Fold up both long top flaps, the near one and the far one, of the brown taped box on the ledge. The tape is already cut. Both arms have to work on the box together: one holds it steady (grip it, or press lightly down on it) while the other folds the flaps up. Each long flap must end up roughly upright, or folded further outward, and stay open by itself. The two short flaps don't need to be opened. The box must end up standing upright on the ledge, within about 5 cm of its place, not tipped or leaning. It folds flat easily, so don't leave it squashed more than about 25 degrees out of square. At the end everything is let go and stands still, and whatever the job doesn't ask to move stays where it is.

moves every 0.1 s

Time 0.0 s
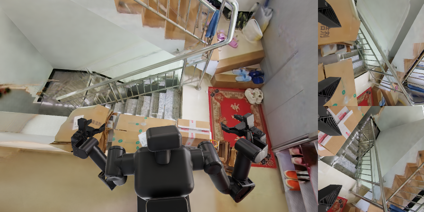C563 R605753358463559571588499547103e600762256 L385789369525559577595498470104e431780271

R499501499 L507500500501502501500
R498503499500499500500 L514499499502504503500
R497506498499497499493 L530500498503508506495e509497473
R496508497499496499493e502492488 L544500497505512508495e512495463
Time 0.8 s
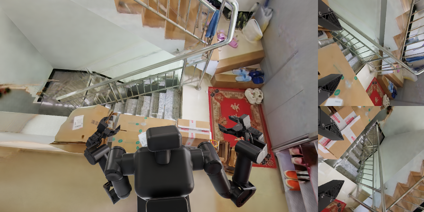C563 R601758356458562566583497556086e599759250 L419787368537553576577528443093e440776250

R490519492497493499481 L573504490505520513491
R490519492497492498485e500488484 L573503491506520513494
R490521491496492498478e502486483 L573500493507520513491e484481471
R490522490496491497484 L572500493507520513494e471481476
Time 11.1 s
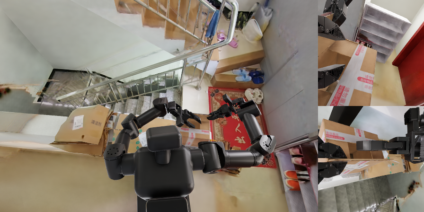C563 R588789373424563486512534593004e630727298 L571795361577556471437573473057e452753338

R500500500500500500495 L502516493e498499501
Re502492503 L501514494e497497502
Re502491503 L498507495
L498500495
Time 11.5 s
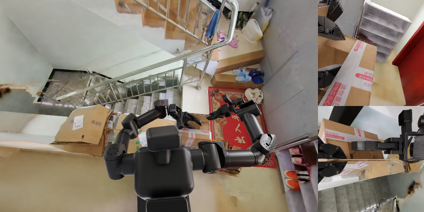C563 R588789372424563486511534593003e630725299 L572798358577557471437573473056e452753338

L498494496
L498492496
R501500502 L499488496e491494505
R501500502 L499486495e490493506
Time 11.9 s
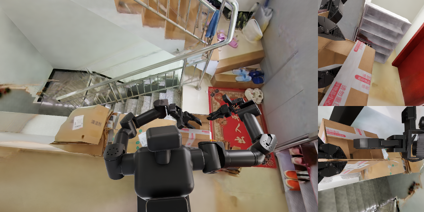C563 R588789372424563486511535593003e630725299 L572794358578556472437573472056e449752339

R501500502 L498482491
Re501493503 L498480487
Re501493503 L497478480
L497479476
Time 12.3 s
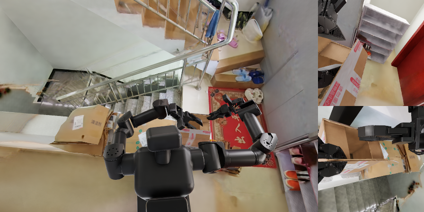C563 R588789373424563487512534593003e630723299 L571786353577557472437572472056e444751340

L496483470
R499500498 L496487469e482503496
R498500497 L496494472e484503496
R498500498 L497499475
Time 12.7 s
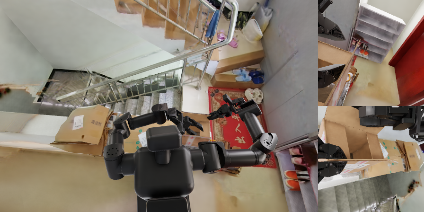C563 R589789373424563487512534593003e630723299 L570781341577557471437572473056e439753338

R499500498 L498501487
L499501494
hold
hold
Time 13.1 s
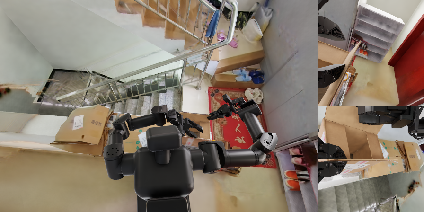C563 R589789373424563487512534593003e630723299 L569782339577557471437572473056e437753337

R499500499500499501529 L497497505
R499500499500499501529 L495494509
R505497502500500500525 L489487516
R510492503500500500510 L485482518
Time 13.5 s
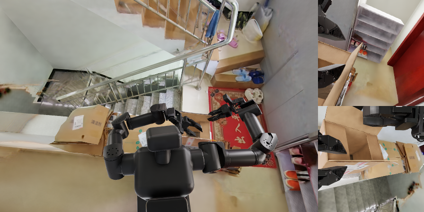C563 R589788372423563486511535593030e630723300 L567778342577556470437572472056e436752338

R518485505500500500507 L480478518
R525480507500500500505 L477476515
R528477509501501500507 L474476513
R526477509502501500505e500493506 L474476511
